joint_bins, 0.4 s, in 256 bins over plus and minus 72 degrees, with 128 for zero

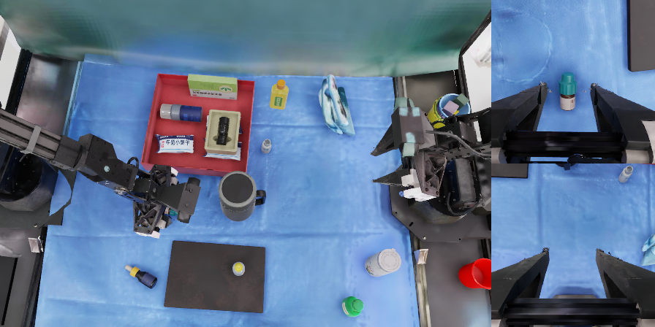R joints -1 -54 49 0 63 0, -5 -269 244, 0 56 -83, 100 1 1, 46. L joints -8 4 47 -2 22 5, -46 141 21, -4 -26 -96, -98 18 0, 44. Camera -272 -29 942, 35 0 -94, 3 -100 1

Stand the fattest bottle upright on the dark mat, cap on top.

128 128 128 128 128 128 169 128 128 128 128 128 128 159
